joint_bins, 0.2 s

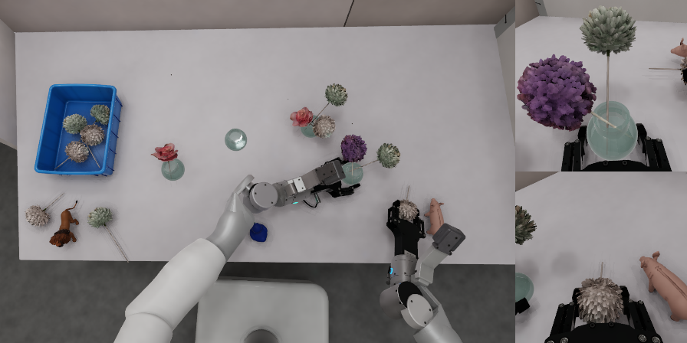R joints -14 54 -27 -114 70 -12 -49, 404 -380 48, 85 -30 -43, -43 -88 -22, 47. L joints -49 -7 69 -27 -39 -8 -30, 505 -260 22, 28 -90 -34, -96 -29 0, 60. Camera 295 -15 895, 25 -1 -97, -4 -100 0

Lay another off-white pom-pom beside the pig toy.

129 122 126 133 123 124 126 64 128 128 128 128 128 128 128 164
